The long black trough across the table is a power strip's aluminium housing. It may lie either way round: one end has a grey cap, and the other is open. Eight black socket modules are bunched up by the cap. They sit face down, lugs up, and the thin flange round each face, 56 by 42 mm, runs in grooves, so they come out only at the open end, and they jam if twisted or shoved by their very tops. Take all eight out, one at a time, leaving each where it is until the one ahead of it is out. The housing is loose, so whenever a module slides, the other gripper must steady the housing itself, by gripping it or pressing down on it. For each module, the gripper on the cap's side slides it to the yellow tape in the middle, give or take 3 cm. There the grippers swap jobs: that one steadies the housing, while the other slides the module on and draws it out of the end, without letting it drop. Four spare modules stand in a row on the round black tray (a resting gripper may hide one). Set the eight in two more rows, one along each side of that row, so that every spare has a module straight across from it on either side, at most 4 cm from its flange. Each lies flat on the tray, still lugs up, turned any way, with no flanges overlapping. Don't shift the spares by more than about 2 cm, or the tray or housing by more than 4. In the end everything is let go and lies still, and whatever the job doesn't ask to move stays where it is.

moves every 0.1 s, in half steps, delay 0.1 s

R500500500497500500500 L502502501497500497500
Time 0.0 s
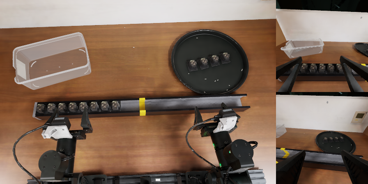C568 R560657300488516598599497513093 L439651296496507600600497504093

R498500499496500502500 L504504501494498495500
R494500498485500506500 L510502503486500491500
R493492496477500512500 L515498504479502488500
R488476495465504518500 L522482508469502485500
R486454499461506522500 L531472510463504482500
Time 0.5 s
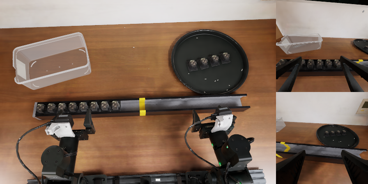C568 R559664299486533594599501514093 L442655296499520598600494502093

R483450504455512523500 L537472518460502483500
R484454510454516521500 L538474523459500484500
R482458516455520517460 L544478528458498488460
R483460520453524513460 L546480533457496493460
R481464526455526507471 L550484536460494498467
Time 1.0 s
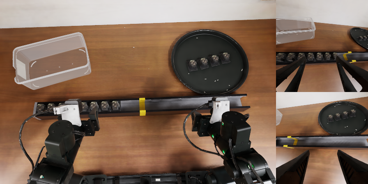C568 R554663296485569571599515506064 L452655298508554584599488499064

R480464530458528504490 L553488539462494502485
R475470534460528498495 L561496540464492506493
R474474535461530494500 L564500542467492509500
R473480540466528490500 L562506538471490513500
R475486539473528488500 L559512536476490514500
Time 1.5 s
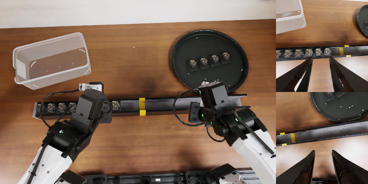C568 R549664298496593536599509488044 L465659303504581559600495500040

R481498536485522490500 L545516530487490510500
R485506531494518492500 L534522525494492508500
R492512525502514494500 L516526518499492504500
R495514522507510495500 L509524518503494503500
R498510522510506498500 L504518517506494502500
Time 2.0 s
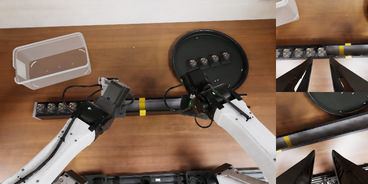C568 R546669301504598521598500478044 L473666306498588548600501502040

R502516510505504497500 L499526504
R505514504 L496524502499498502500
R505508504 L493518502
R503502505 L496512505
R502500507 L497510503
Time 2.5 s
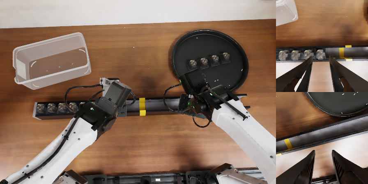C568 R545671302504597522597501477044 L474669307498587549600501503040

R502500507 L497508503
R502500507 L497508503
R502498507 L497508503
R502498507 L497508503
R502498507 L499508502
R502498507 L499506502
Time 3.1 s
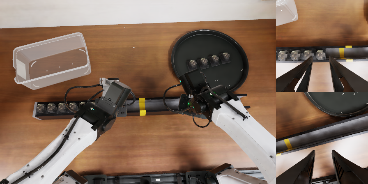C568 R545671302504597522597501477044 L473669307498587550600501503040

R502498507
R502498507
R502498504
hold
hold
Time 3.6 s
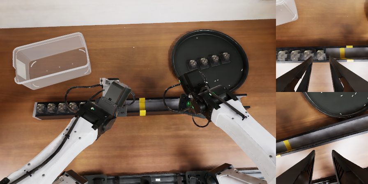C568 R546671302506597523597500476044 L473670308497587549600501503040

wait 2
R499498507
R500494513502498501500 L499500504
R500514513 L499500507
R500532513500498503500 L497500510
R503548503 L501498508
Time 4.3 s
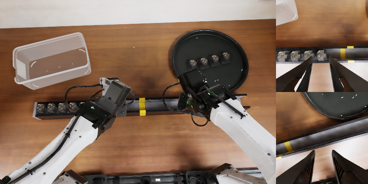C568 R545672304506597525597500476044 L473670308497587549600502503040

R506560492492498501500 L502498507500500500500
R508548494492498501500 L503508505
R506536492494498501500 L503518505
R506526489493498502500 L502534501
R506524487492498501500 L498548496
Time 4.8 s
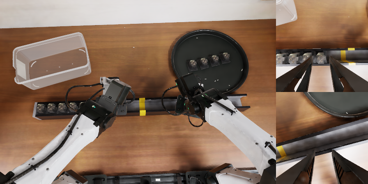C568 R545681305506597525597500476044 L473672310497587550600501503040

R507522485492498501500 L498548496
R507522482490498500500 L498542496
R509528474486498499500 L498524496
R512536466483498499500 L498512496
R514538465481498498500
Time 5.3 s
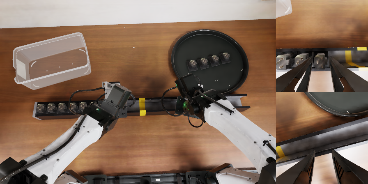C568 R545682305506597524597500476044 L473681309497587549600502503040

R513540462481498498500
R515540463481498498500
R515540463481498498500
R515538463481498498500
R515540463481498498500
R513540462481498498500
R513538462481498498500
R515540463481498498500
R514540465481498498500
R513540462481498498500 L500500500501500496487
R513538462481498498500 L500500500501498493487
R515540463480498496500 L511488506503498490494
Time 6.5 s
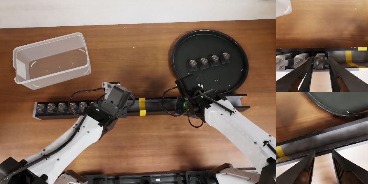C568 R545682305506597525597500476044 L473681309498587549600501504031

R515540463480498496500 L522474511507496488500
R512540463481498498500 L548474511507494488500
R514538465481498498500 L572474513506494489500
R515540463480498496500 L599474515508496491500
R513540462480498496500 L607474515508494494500
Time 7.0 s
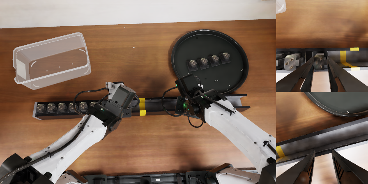C568 R545682305506597525597500476044 L479681309501587549600497504029

R512540463481498498500 L607474515508492494500
R514538465481498498500 L604474516509492495500
R515540463480498496500 L588474516508492499500
R512540463481498498500 L577474514509494505500
R512538463481498498500 L551474514508494506510
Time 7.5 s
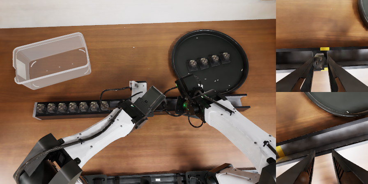C568 R545682305506597525597500476044 L498681310502587548600497502029

R515538463480498496500 L531476513509494508510
R512540463480498496500 L513472513510494503506
R514538465481498498500 L510472513510496500500
R503500490494500501500 L509446505511496496500
R493462515509500505500 L510418500514496493500
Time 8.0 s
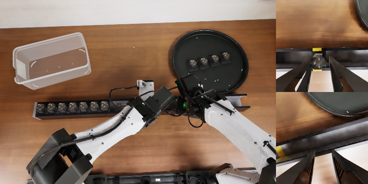C568 R545682305506597525597500476044 L503680310498587549600501503039

R494436516512500505518 L511402496515496491500
R494410516512500505518 L514394496517496488500
R491400521515500507509 L472430493506492492500
R488408521515500507500 L428468487495488496500
R457446521515494504500 L376488481485480496506
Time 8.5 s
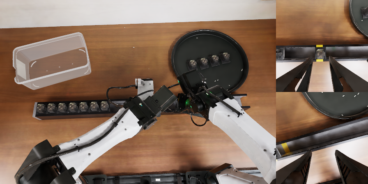C568 R546673304506597525597500476061 L500670307498587549600500504039

R427474525516488503500 L340496474477474497506
R390486526520482501500 L330492471475476492500
R372488526524482499500 L335490470476478491500
R362482526528480500500 L358498471479484491500
R362476529530482501500 L384506474481490492500
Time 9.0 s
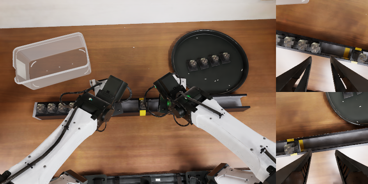C568 R526671307502594535600501491061 L464671303490594533596500528044

R375476529528486500500 L434534482484500494500
R386478528526486500500 L475558490487506497500
R428482524518492500500 L499560494491508498500
R459486521513496500500 L504552493493506499500
R490506512507500498500 L502534494
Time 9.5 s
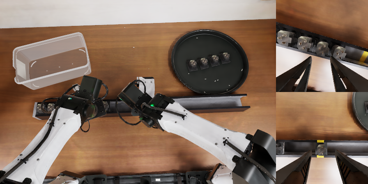C568 R504672309497588547600501505061 L452679301491597524595501532044

R501526506504502498500 L499524494
R504536501 L499518492497500500500
R511548496497500495500 L497518485493500502500
R508538496 L497522479490500502500
R508528496 L495526475487500503500
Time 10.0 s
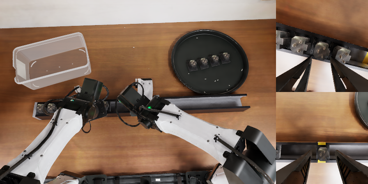C568 R502676311497587549600501504061 L453683301492597524595500531044

R507518498 L496532468485500503500
R505512497 L493540461482500503500
R504510498 L493538461482500503500
R504508498 L493538461482500503500
R504508498 L492538462481500505500
R504506498 L492538462481500505500
R504506498 L492538462481500505500
R504506498 L494538464482500503500
R504506498 L494536464482500503500
R504506498 L494536464482500503500
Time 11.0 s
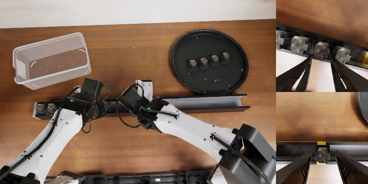C568 R503679310498587549600500505061 L453683301492597525595500531044

R504504498 L492536462482500503500
L492536462482500503500
L492538462481500505500
L492538462481500505500
L492538462482500506500
R500500500501500498465 L492536462483500504500
R500500500500500497465 L492536462482500503500
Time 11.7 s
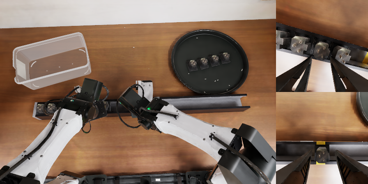C568 R503680310498587548600499505053 L453683301492597525595500531044

R499494502502500494483 L492538462482500503500
R500490503504500493500 L492538462481500505500
R516480506504498495500 L492538462481500505500
R529470511503496500500 L492538462481500505500
R559472510503494500500 L494536464482500503500
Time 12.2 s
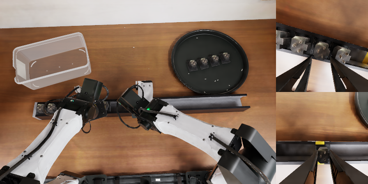C568 R504679310500587549600497505029 L453683301492597525595500531044

R587476507 L494536464482500503500
R597476508503494503500 L494536464482500503500
R597478508503492503500 L492536462482500503500
R593478507505492504500 L492536462481500505500
R590478507505490504500 L492538462481500505500
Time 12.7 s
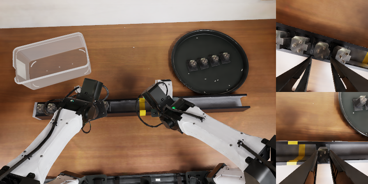C568 R524679311503588548600495504029 L453683301492597525595500531044

R590480507505490504500 L491538464482500506500
R592480508506488502500 L492536462483500504500
R590480507506488502500 L494536464482500503500
R589480509506486502500 L494538464482500503500
R589480509509486502500 L494538464482500503500
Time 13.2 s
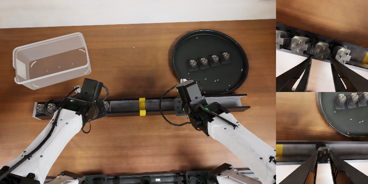C568 R543679311503588548600495504029 L453683301492597525595500531044

R589480509509486502500 L494536464482500503500
R586476512509486502500 L492536462482500503500
R588474516510486500500 L492536462482500503500
R591476518507486501500 L492536462482500506500
R590480520507484501500 L491538464481500505500
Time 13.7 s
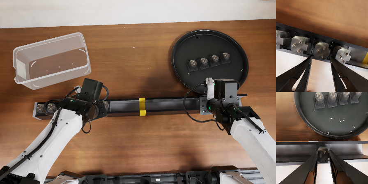C568 R568679312503588548600495503029 L453683301492597525595500531044

R589478521507484501500 L492538462481500505500
R593478522507486501500 L494536464482500503500
R596476522508486499500 L492536465483500504500
R596476522508486499500 L492536465482500503500
R596476522508486499500 L494536464482500503500
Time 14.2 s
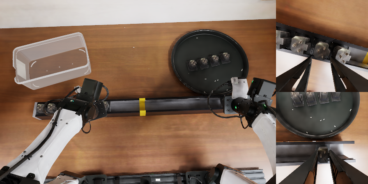C568 R590680313504588548600495502029 L453683301492597525595500531044

R599476522508488499500 L494536464482500503500
R601476522510488500500 L492536465483500504500
R601476522511488499500 L492536465483500504500
R601476522511490499500 L491536464481500505500
R600476520510492498500 L494538464481500505500
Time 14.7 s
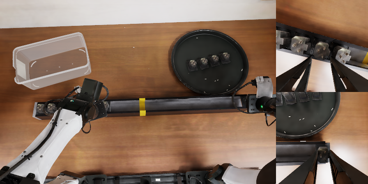C568 R612680314503588548600495503029 L453683301492597525595500531044

R585474523507494504500 L494536464482500503500
R570472529508496509500 L492534465483500504500
R536456566512496507500 L497506487494500501500
R513446597512496505500 L502480510504500498500
R478440614512494505491 L504452511507500498500
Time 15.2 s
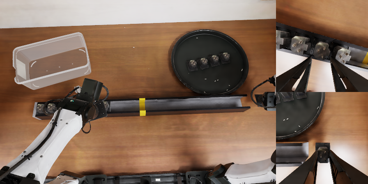C568 R626680317500589545600499503029 L453683301492597525595500531044

R452442621510494503491 L504422514510500498500
R408444593512496502492 L509396518514502499500
R376444569513496500490 L514382524518504500500
R351452551513496500490 L525416526526516503495
R340454539512496502490 L534450528531526507495
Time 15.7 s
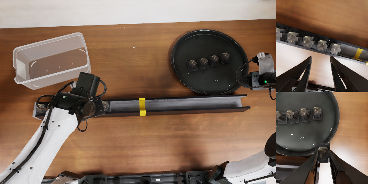C568 R609674335495588547599499513029 L453671301492596526595499530043

R340466537510496503490 L547472534537536512500
R341478535507498504490 L551484532538542516500
R356508529501500506490 L537500521530534517500
R370534525496502505490 L518510510519524515500
R418544518496504505490 L502526501507512514500
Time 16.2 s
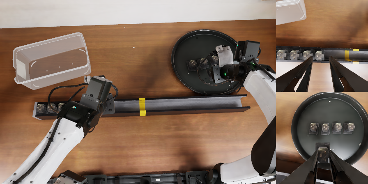C568 R574674343489587549597499523029 L464668308499588548600497508040

R454554506493506505490 L498536499501506511500
R486544501496508505490 L497530497496502507500
R497534503500508503490 L495520496495500503500
R499526502 L497504500
R497522500
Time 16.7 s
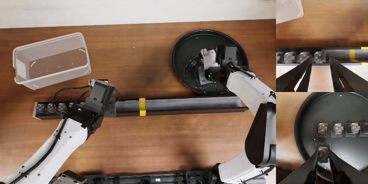C568 R566683345489588547598500522029 L464674308497588548600501504040

R496510502
R493504502
R493500502
R493498502
R493498505
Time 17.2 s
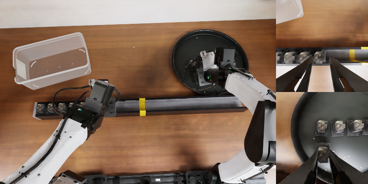C568 R566686344490588547598500521029 L464674308497588548600501504040

R493498505
R493496505
R493496505
R493496505
R493496505
R493496505
R493496505
R493496505
R493496505
R495496503
R497498503
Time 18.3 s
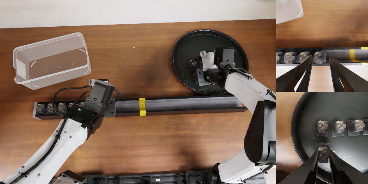C568 R566686345490588547598500520029 L464674308497588548600501504040

R497498503
R497498503
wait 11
R499500504
R499504507
R498514509
R496524507
R497526503
R498530496
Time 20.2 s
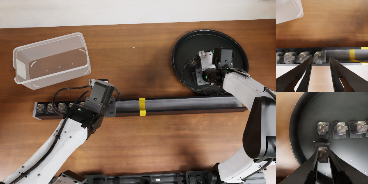C568 R565688347490587548598500521029 L464674308497588548600501504040

R500526490496502499515
R501522486494500501515
R501514486494500501510 L499500502
R500512487 L497500500
R503478500503502500500 L494500501
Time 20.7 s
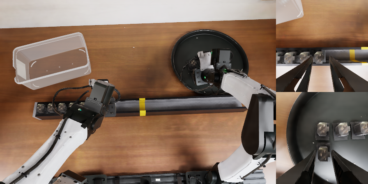C568 R565690348489587549598500521042 L464674308497588548600501504040

R504444511510502500500 L492500501
R502426510510502500500 L492502501
R503404513513500500500 L494504501
R503382515514502499500 L496512499
R500376510514502499500 L495522496
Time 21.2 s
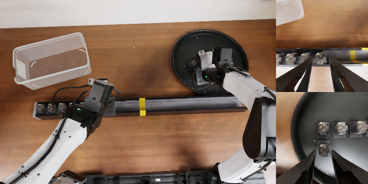C568 R565686346489588547598501520042 L463674309497587549600501504040

R487400469506512499500 L497532495
R476426428494522501500 L498538493
R462452386486536501500 L496538492
R458478356479548501500 L496536492
R457492345474556500500 L497526495
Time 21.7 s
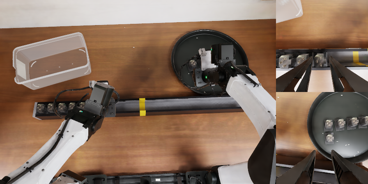C568 R557672333492591542599503513042 L463678309497587550600501504040

R461494346477564499500 L497518495
R474500375483560499500 L497512495
R484504404488554498500 L497510495
R501526446493540496500 L497510495
R509548474495528493500 L498508496
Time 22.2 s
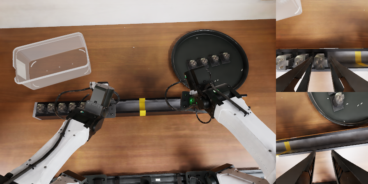C568 R547673307500597526599503488042 L462680309497587549600501504040

R516548490498518493500 L501506496
R517544488497510495500 L501506496
R517536486495506493500 L500506497
R517530486495504493500 L501506496
R517526486495504493500 L501506496
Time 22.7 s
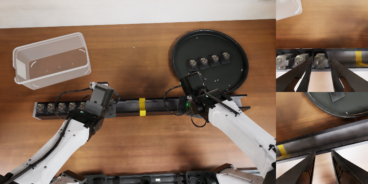C568 R546681305503597524597502478042 L462680309497587549600501504040

R518522481495504493500 L501506496
R519520480494504492500 L500506497
R520524475492502491500 L501506496
R521530471489502491500 L500506497
R524536465485502490500 L501506498
R524536465486502491500 L501504498
R524536465486502491500 L501504498
R524536465486502491500 L501504498
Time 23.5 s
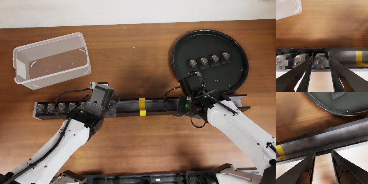C568 R546682304504597524597502477042 L462681309497587549600502504040

R524536465485502490500 L501504498
R524536465485502490500 L501504498
R524536465485502490500 L501504498
R522536467485502490500 L501504498
R522536467486502491500 L501502498
R524536465486502491500 L503502497
R524536465485502490500
R524536465485502490500 L501500498501502496487
R524536465485502490500 L500500500501500493487
R522536467486502491500 L511486509505498488494
R524536465485502490500 L524472518509496486500
R524536465485502490500 L548474517509496489500
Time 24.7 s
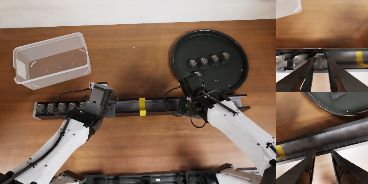C568 R546682304504597524597502477042 L462681309498587549600500504029

R524536465485502490500 L574474514509494489500
R524536465485502490500 L598474516508494491500
R524536465485502490500 L603474517508492494500
R524536465485502490500 L604474519508490494500
R522536467486502491500 L606472520508490494500
